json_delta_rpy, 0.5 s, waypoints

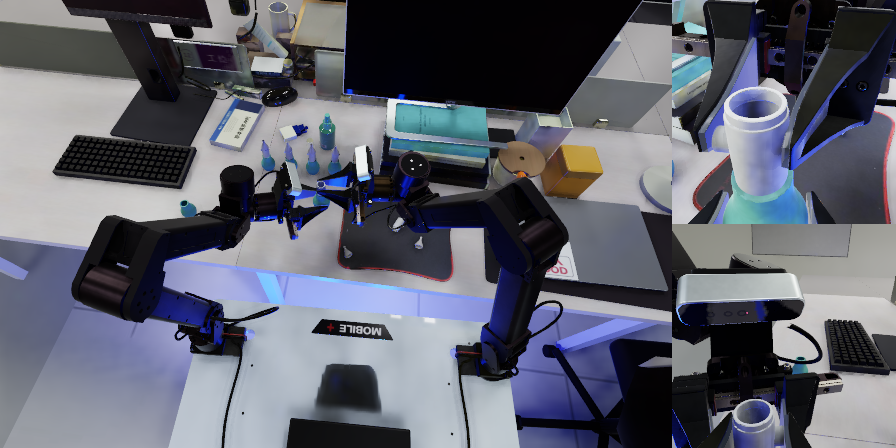R 284 82 196, -10 99 6, 100 10 2, 23. L 281 88 149, 32 -93 -17, -95 -32 1, 38. Camera -156 32 819, 49 2 -87, 7 -100 1

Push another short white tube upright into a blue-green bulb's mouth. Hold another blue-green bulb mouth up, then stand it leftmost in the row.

{"right": {"position": {"x": 0.0, "y": -0.5, "z": 1.3}, "rotation": {"roll": -0.1, "pitch": 0.2, "yaw": 0.1}, "grip": 0.44}, "left": {"position": {"x": -0.2, "y": -0.3, "z": 0.3}, "rotation": {"roll": -0.1, "pitch": 0.0, "yaw": -0.1}, "grip": 0.00}}
